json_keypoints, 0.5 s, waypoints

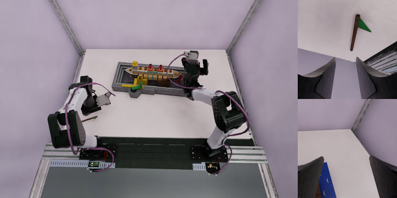R 469 -264 214, 88 -47 3, -44 -82 36, 85. L 212 395 77, 2 14 -99, -91 -41 -8, 37. Camera -168 6 935, 48 2 -88, 2 -100 -2
{"right": {"points": [363.2, -208.2, 210.2, 492.8, -220.9, 194.9, 445.9, -307.3, 232.8]}, "left": {"points": [209.4, 378.3, 196.2, 186.0, 383.6, 75.3, 237.8, 406.8, 79.6]}}

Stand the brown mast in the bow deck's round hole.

{"right": {"points": [363.0, -208.0, 210.2, 492.6, -220.4, 194.7, 445.6, -307.3, 232.9]}, "left": {"points": [201.9, 380.4, 181.3, 166.5, 389.4, 63.5, 219.4, 410.2, 63.0]}}
